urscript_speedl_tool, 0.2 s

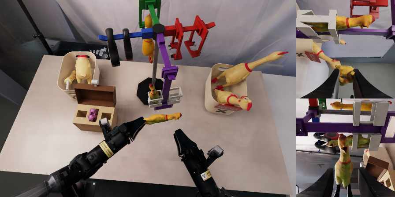R 117 581 150, -43 0 90, 2 100 0, 31. L -12 579 194, 77 0 64, -1 -100 1, 19. Camera 902, 2 90 44, 100 -2 0

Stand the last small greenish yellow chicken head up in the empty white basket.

speedl(in_tool([0.015, -0.012, 0.094, 0.01, -0.13, 0.02]), a=5) # right
rq_move(151) # right
speedl(in_tool([0.000, 0.000, 0.000, 0.00, -0.01, -0.01]), a=5) # left
rq_move(254) # left
